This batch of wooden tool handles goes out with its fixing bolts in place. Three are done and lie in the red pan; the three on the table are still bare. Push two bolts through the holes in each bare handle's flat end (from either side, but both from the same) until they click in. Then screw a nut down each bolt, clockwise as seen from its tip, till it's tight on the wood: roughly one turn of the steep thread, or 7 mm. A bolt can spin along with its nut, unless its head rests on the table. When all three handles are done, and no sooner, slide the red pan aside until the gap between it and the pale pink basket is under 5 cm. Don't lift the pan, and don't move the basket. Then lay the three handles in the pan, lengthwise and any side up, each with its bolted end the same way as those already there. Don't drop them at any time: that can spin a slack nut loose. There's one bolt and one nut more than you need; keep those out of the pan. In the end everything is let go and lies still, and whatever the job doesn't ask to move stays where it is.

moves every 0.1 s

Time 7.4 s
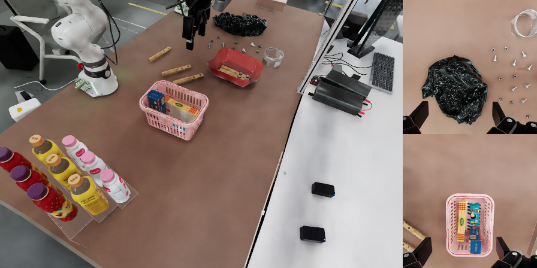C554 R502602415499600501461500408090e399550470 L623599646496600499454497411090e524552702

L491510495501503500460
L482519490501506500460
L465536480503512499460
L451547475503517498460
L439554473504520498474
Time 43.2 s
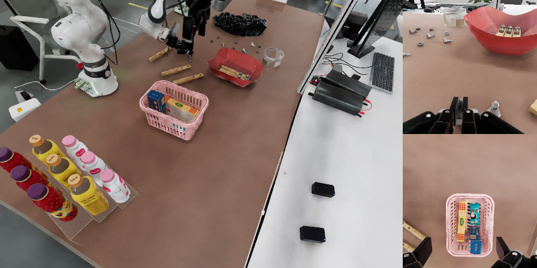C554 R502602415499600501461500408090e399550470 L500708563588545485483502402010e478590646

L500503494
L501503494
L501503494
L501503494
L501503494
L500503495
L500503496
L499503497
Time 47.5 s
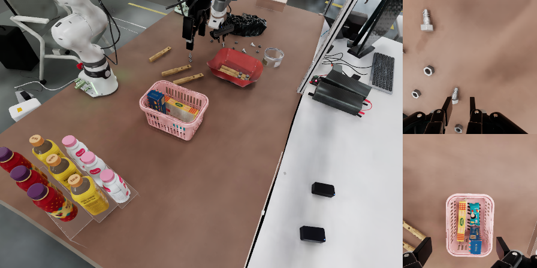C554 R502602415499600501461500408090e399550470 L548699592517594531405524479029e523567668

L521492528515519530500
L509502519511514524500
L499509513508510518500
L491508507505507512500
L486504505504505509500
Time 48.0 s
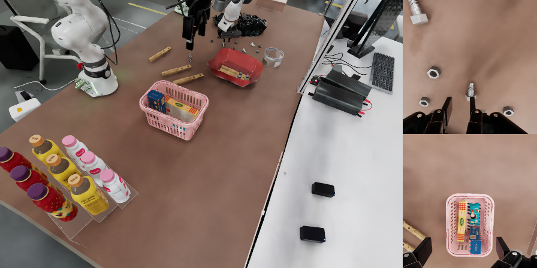C554 R502602415499600501461500408090e399550470 L556704598503592539400505494029e531572667

L486495504503503507500
L489489504502503506500
L491486504502502505500
L491486505502502505500
L490486506503502505500
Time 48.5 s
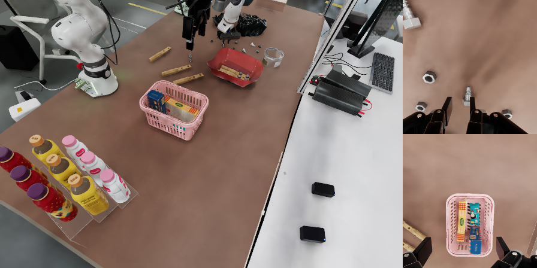C554 R502602415499600501461500408090e399550470 L556705597502592539400504495029e532573666

L490487507503502505500
L490487507503502505500
L490488506502502505500
L490488506502502505500
L490488506502502505500
L490488506502502505500
L490488506502502505500
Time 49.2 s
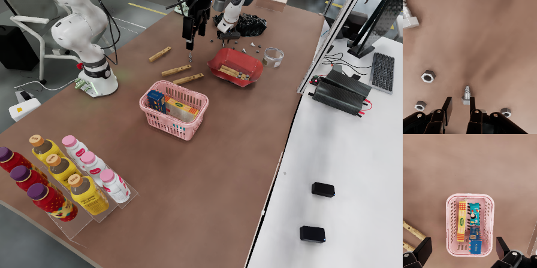C554 R502602415499600501461500408090e399550470 L555704597501592540400503496029e532573666

L492488506502502504500
L495490505
L498492505
L499494504
L499494504
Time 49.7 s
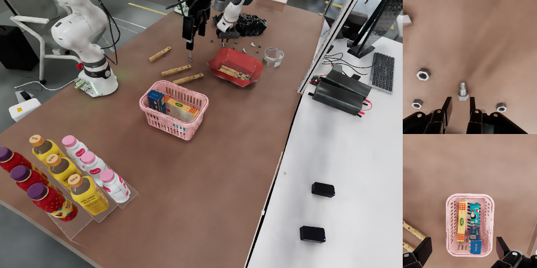C554 R502602415499600501461500408090e399550470 L553703598499591541400500497029e532573667

L499494504
L499494504
L499494504
L500494504
L500496503
L500497503
L499500503
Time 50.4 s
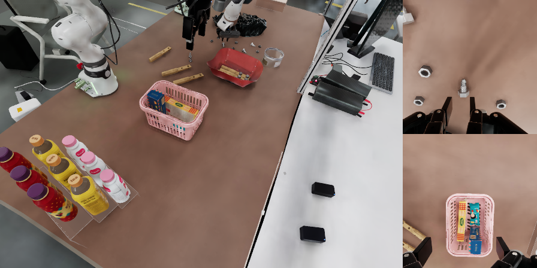C554 R502602415499600501461500408090e399550470 L554701598499591541400500497029e532572667

L498501503
L498502503
L498502503
L498502503
L498502503
L499501503
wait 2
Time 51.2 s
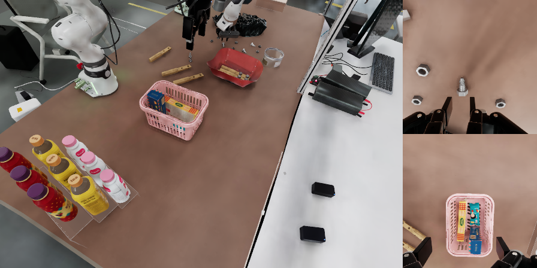C554 R502602415499600501461500408090e399550470 L553702599498591542400500497029e532572667

hold
hold
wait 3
L500502498
L500502498
L500513499
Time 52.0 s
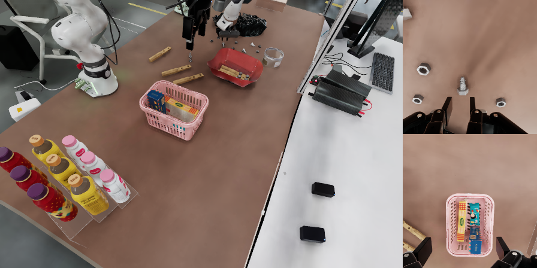C554 R502602415499600501461500408090e399550470 L553701599499591541400500497029e532572668

L501524499
L501532499
L503537499
L505534497
L506528496
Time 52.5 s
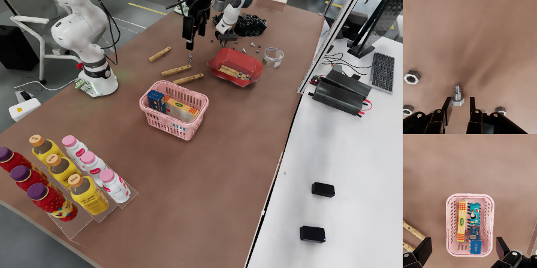C554 R502602415499600501461500408090e399550470 L551709600496591540400497497029e533574667

L508521495500499497500
L508516494500499496500
L509513494501499496500
L509513495501500496500
L508513495501500496500
L508514495501500496500
L508514495501500496500
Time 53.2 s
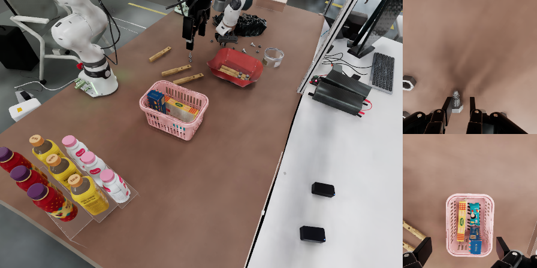C554 R502602415499600501461500408090e399550470 L551711600496592540400497497029e534575666

L509513495501499496500
L509512495501499496500
L509512494501499496500
L508512494501500496500
L508511494501500496500
L508511494501500496500
L508511494501500496500
L508511494501500496500
L508511494501500496500
L507511493501499497500
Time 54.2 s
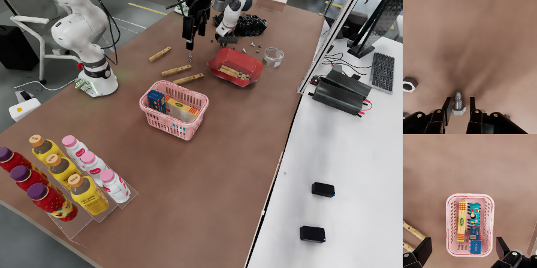C554 R502602415499600501461500408090e399550470 L552713601497591541400498497029e534576665

L505508493
L503505494
L502502496
L502502498
L502502499
L502502499
L502502499
L502502499
L502502499
L502502499
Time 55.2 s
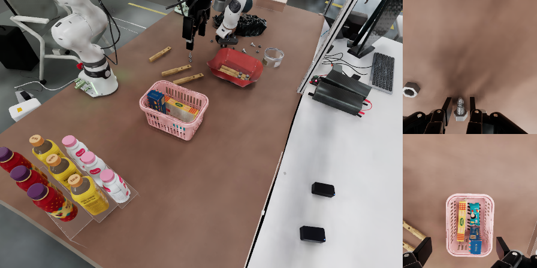C554 R502602415499600501461500408090e399550470 L553714599498591541400500496029e535578664

L501502499
L501502499
L500502500
L500502500
L500502500
L500502500500500500471
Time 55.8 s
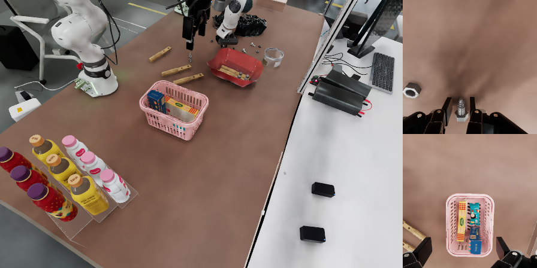C554 R502602415499600501461500408090e399550470 L553714599498591541400500496029e535578664

L500501500500500500471
L499501500500500500472
L497502501500500500488
L497487501500500500490
L497473501500500500490
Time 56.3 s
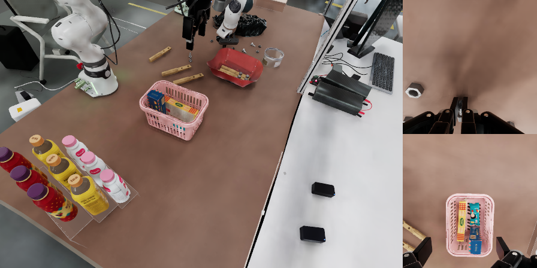C554 R502602415499600501461500408090e399550470 L554713599499591540400501496010e534577664

L493452497499495495490
L488433495499491490490
L477438487495479477490
L467451480492470467490
L462470480488466462490
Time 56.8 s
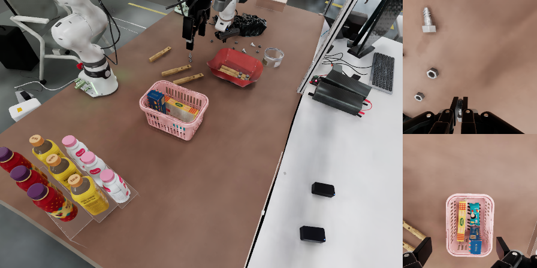C554 R502602415499600501461500408090e399550470 L550699590512593536406523473010e527571665

L469485490491474470490
L472492489487472469490
L479494488484471468490
L488493491485476474490
L482493486482474471490
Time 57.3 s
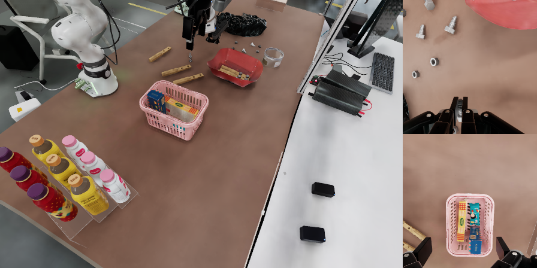C554 R502602415499600501461500408090e399550470 L539698582538588530438548438010e514570660

L479494483478472470490
L483495487481477476490
L479496483478476474490
L478496479474474471490
L477495474469470467490
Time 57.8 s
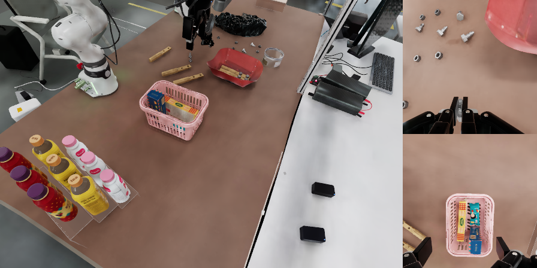C554 R502602415499600501461500408090e399550470 L531698574560578520480538410010e503573656

L475496472468472468490
L476497472469475471490
L483506477475481477490
L491513482480485482490
L500517489488490489490
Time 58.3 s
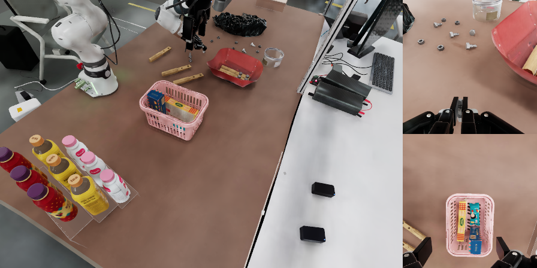C554 R502602415499600501461500408090e399550470 L520701565578561512512504401010e490583648

L505518495494493495490
L508513498498496498490
L508508500
L505504500
L503503500
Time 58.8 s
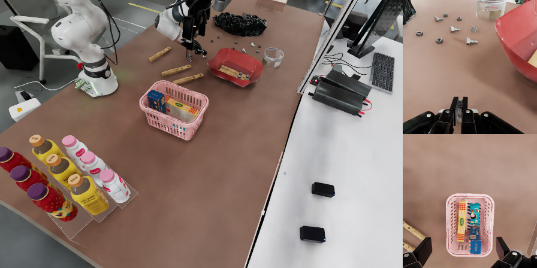C554 R502602415499600501461500408090e399550470 L521707564580559513516500401010e488589644

L502503501
L502503501
L502502501
L502502502
L502502502
L502502502
L502502502
L502502502
L502502502
L502502502
L502502502
L501502502
L501502502
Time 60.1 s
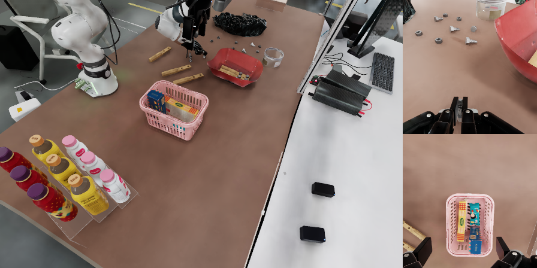C554 R502602415499600501461500408090e399550470 L522708564580558513517499401010e488589644

L500502502
L499502501
L499502501
L498502501
L499501501501500501520
L500500500501500501520
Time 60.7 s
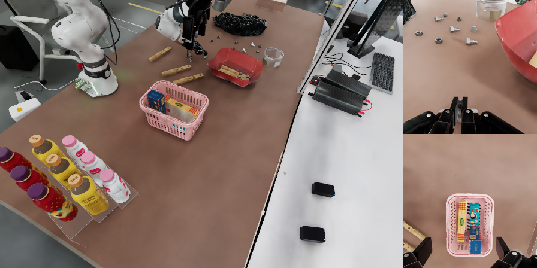C554 R502602415499600501461500408090e399550470 L522708564580558513517499401015e488589644

L500500500501500501520
L499499499500500501509
L498496497
L497494496
L496478496
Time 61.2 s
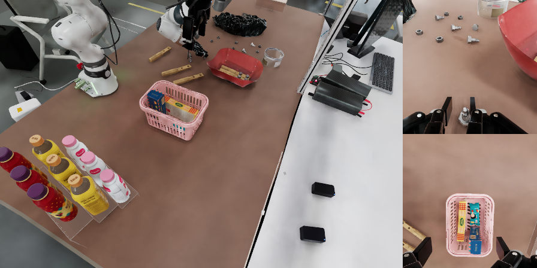C554 R502602415499600501461500408090e399550470 L523710565580558514517500402029e489590644

L496464496
L497438498
L498416502502501501500
L512405510508504509500
L524405519514507517500
